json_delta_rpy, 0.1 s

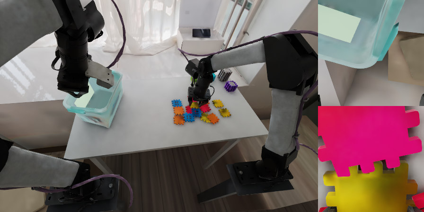R 342 -154 19, -1 0 -100, -21 -98 0, 43. L 246 304 257, 19 33 -92, -98 -3 -21, 61. Camera -92 103 560, 62 -10 -78, -10 -99 5

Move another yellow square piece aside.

{"right": {"position": {"x": -0.5, "y": -0.2, "z": 12.5}, "rotation": {"roll": 0.0, "pitch": 0.0, "yaw": -0.8}, "grip": 0.31}, "left": {"grip": 0.70}}
